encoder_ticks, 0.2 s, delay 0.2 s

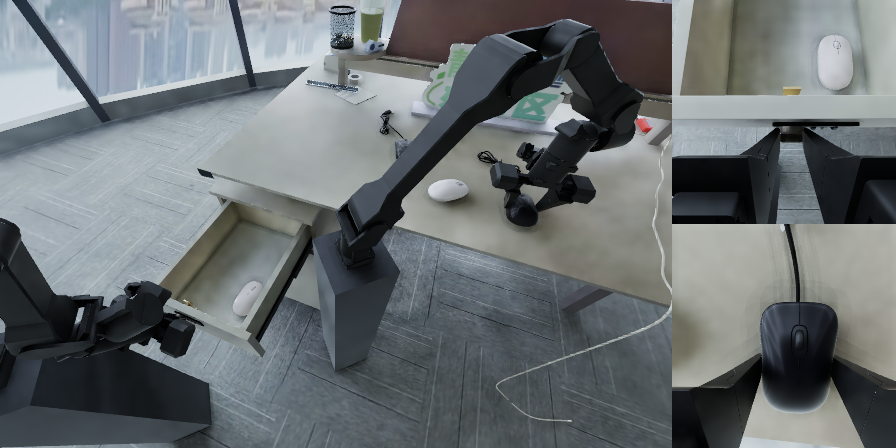R joints -94 125 93 -60 0 -59, -31 -713 22, 0 3 -100, -57 -82 -2, 54. L joints -92 127 14 42 -22 -46, 57 94 -132, 36 -33 -87, -67 -74 0, 16. Camera -266 -167 471, 58 -23 -78, -36 -93 0
978,3468,3111,1361,2049,1373,54,1002,3490,2206,2531,1802,1524,16

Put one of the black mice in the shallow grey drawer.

1038,3371,3188,1213,2048,1370,39,1002,3490,2206,2531,1802,1524,0
